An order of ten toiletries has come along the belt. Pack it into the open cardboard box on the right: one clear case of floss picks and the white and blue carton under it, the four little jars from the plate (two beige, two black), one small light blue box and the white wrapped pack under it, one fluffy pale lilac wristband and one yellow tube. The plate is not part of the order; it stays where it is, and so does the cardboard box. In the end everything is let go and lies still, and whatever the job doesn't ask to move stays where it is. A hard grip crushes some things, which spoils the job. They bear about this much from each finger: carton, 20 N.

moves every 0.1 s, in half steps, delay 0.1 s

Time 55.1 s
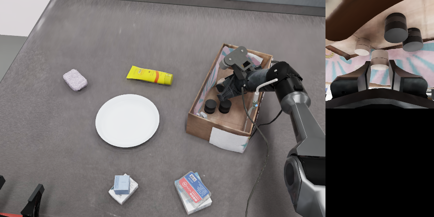C554 R540663389458571556423505437033 L418648306519510598402494520086

R489544495491500509500
R489542495491500509500
R489542493491500509500
R487542491491498509500
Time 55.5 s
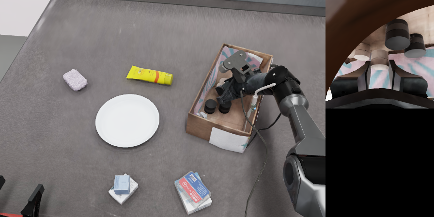C554 R540666389459571557422505437033 L418648306519510598402494520086

R487540491491498509500
R487534491491498509514
R487528491491498509510
R487526491491498509500
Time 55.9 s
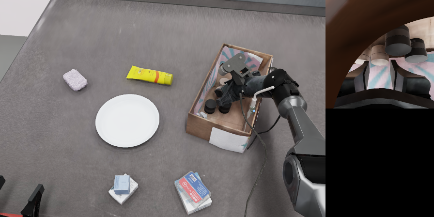C554 R540668389459571557422505437041 L418648306519510598402494520086

R487526491491498509500
R489522491491498507500
R491516491492498505500
R493508493494498503500
